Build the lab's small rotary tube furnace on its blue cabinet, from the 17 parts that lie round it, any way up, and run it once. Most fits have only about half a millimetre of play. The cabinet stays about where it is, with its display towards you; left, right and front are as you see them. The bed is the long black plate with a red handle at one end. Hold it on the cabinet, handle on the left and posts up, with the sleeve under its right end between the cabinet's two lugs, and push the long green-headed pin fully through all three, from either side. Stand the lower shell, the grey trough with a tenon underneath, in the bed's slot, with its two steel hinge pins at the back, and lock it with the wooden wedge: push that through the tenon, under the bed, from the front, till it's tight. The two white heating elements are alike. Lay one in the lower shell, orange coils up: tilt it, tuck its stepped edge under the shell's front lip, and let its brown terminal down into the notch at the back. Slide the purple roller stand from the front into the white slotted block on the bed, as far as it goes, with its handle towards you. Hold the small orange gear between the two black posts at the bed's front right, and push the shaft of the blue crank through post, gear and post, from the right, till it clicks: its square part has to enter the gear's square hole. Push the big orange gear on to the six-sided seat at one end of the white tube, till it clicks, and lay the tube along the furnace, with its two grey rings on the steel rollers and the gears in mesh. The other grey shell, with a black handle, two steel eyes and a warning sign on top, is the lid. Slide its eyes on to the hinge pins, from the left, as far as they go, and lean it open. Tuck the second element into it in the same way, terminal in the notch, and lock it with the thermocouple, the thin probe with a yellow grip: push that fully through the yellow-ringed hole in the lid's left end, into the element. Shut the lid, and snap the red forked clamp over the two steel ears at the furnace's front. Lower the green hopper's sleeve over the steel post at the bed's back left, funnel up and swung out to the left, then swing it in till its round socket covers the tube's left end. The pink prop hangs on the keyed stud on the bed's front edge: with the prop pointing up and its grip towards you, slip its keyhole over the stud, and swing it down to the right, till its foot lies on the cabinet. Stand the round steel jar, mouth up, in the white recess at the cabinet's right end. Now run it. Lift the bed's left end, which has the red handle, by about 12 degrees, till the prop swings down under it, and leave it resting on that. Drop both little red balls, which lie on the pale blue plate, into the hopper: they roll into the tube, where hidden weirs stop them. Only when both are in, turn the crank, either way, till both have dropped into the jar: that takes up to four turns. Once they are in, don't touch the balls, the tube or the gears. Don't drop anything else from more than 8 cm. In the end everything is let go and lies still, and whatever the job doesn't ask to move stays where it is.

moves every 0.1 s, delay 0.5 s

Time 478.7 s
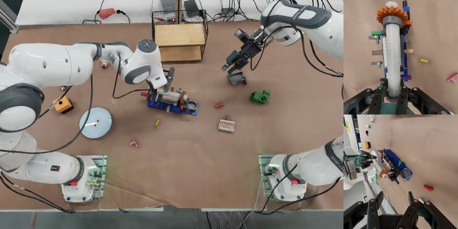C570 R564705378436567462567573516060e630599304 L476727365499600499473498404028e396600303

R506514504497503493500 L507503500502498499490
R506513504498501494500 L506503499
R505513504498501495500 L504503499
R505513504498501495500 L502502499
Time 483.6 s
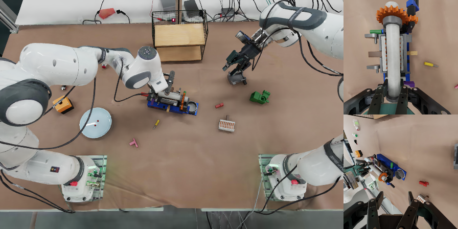C570 R568710380439570462576565500060e630601306 L477735365502600500476500403028e398603307

L501503500
L501502500
L501502500
L501502500
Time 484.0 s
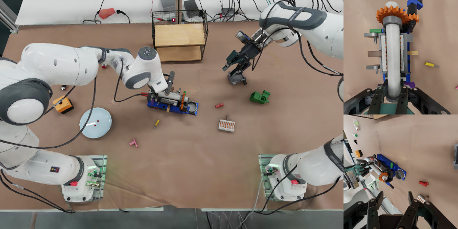C570 R568710380439570462576565500060e630601306 L477736366502600500476500403028e398603308

L501504500
L501506500
L501505500
L501505500
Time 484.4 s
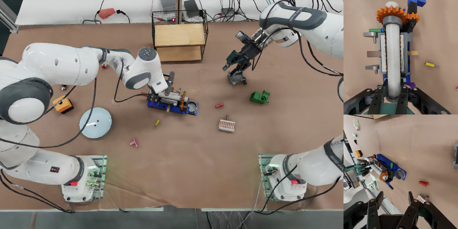C570 R568710380439570462576565500060e630601306 L477737366502600500476500403028e398603308

L501504499
L501504499
L501504499
L501504499
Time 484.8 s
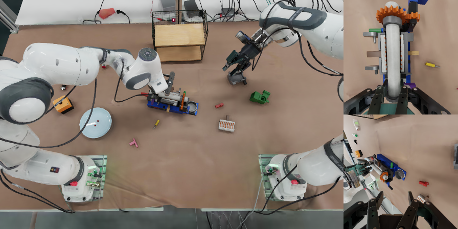C570 R568710380439570462576565500060e630601306 L477738366502600500476501403028e398604308

L501504499
L501504499
L500504499
L500503500
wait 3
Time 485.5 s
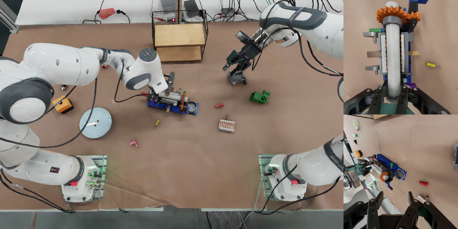C570 R568710380439570462576565500060e630601306 L477738366502600501476501403028e398604309

hold
hold
hold
hold
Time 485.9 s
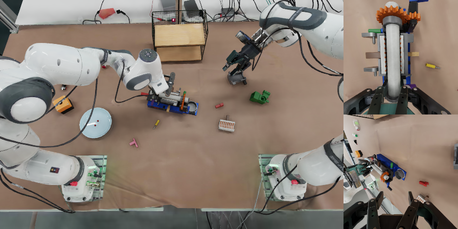C570 R568710380439570462576565500060e630601306 L478739365502600500476501403028e399604309

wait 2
L499500501
hold
L499500501500500500520
L499500501500500500520
L499500501500500500520
L500499500500500500514
L502495501
L504491501
L503491501
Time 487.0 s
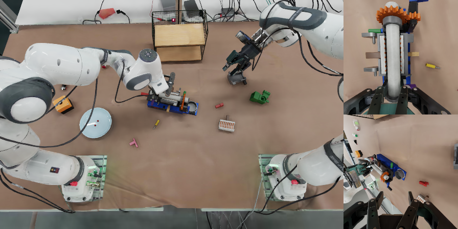C570 R568710380439570462576565500060e630601306 L478739365502600500476501403031e399604309

L502493499
L500494498
L498495497
L497496498
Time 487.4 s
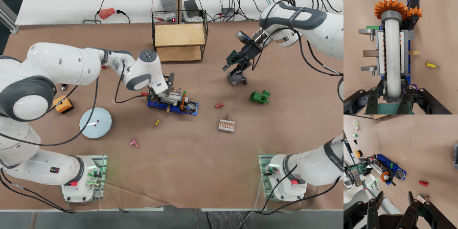C570 R568710380439570462576565500060e630601306 L477740366502600499477499403049e399605310

L496497498
L496499497
L495500497
L496501496
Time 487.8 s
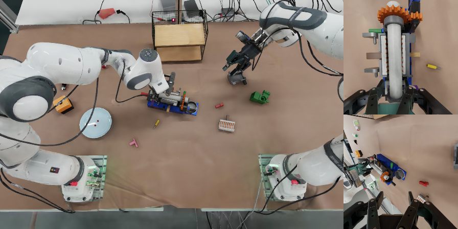C570 R568710380439570462576565500060e630600306 L478739366502600500477500403049e399605310

L497501497
L498501498
hold
hold
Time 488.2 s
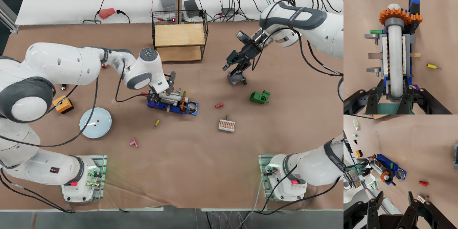C570 R568710380439570462576565500060e630600306 L478738366502600500476501403049e399604309

hold
hold
R501501501503497500523 L500490501
R503502503505495499523 L500481501
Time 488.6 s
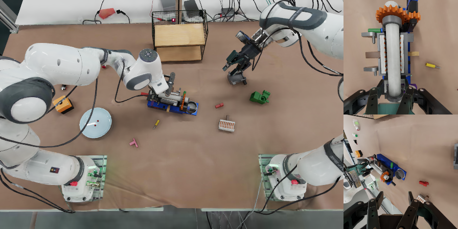C570 R568710380439570462576565500060e630600306 L477739365502600500476501403049e399604309

R506505505510491499523 L503467500500500498500
R509509508513488497510 L505456499501500496500
R508509506511490497500 L505463499501501497500
R508511506511489496500 L509463499501501496500
R509512506512487495500 L515465499501501495500
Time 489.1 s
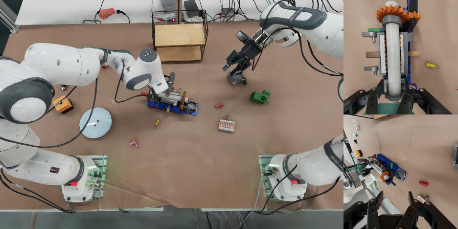C570 R568709380439570462575566501066e630600306 L477738366502600500476501403049e398603308

R510514507513486495500 L519465499500501494500
R510514508513485494500 L523463501500500494500
R510515509514484494500 L527460503500500493500
R509515509513485494500 L529460505500500493500
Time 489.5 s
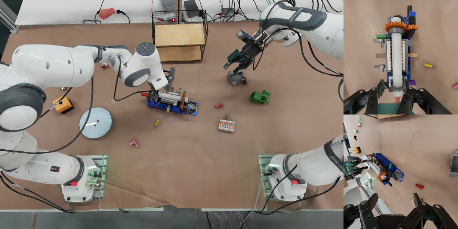C570 R570711382442573465575565513083e630600305 L479727366504600502477503403049e396600302

R509515509513484494500 L531458505500501493495
R509516509513484494500 L532458506500501493495
R509516509512484494500 L532460506500501493495
R509517509512483493500 L533459506500501493500
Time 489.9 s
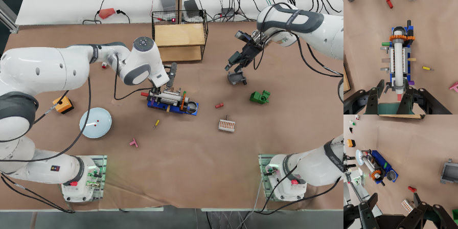C570 R573714383448579467574560529083e629600305 L483717366510599504477506403049e395597297

R510518509512483493500 L534459506500501493500
R508518509511484493500 L532461506500501493500
R509520510512481492500 L532463505499500493500
R511522512513479491500 L531466505499500493500
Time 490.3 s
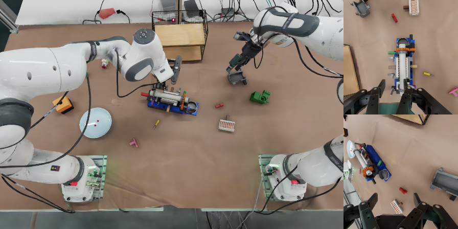C570 R575717386456585471571553546083e628600305 L491706366515599506478510403044e395596293

R512524513514477490500 L529472504499500494500
R512525514513476489500 L527477503499500494500
R511526515512475488500 L521485502498500496500
R511526516512475488500 L515492502497499497500
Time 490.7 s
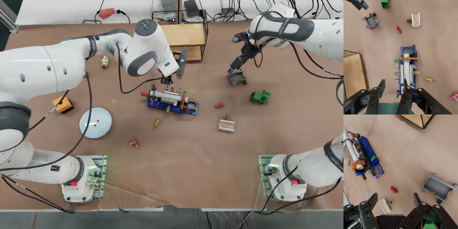C570 R579720388465590475566543562083e627600305 L499695367521597509478513403044e396595292

R510527517511474488500 L512496502497499498500
R511528517510474488500 L510497503497499498500
R511529517509474488500 L510498503497499498500
R511529518508474487500 L510498503497499498500
